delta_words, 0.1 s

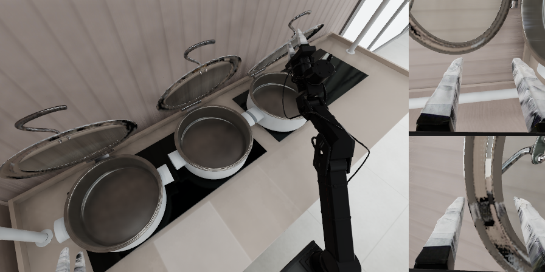R 317 377 639, -12 -37 92, -5 93 36, 56. L -289 496 -1, -33 13 94, 4 99 -12, 51. Camera 768, 0 84 54, 100 0 0

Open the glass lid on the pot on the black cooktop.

R left 14 up 12 near 6 tipaway 2 ccw 2 close 1 L right 0 tipaway 0 close 1
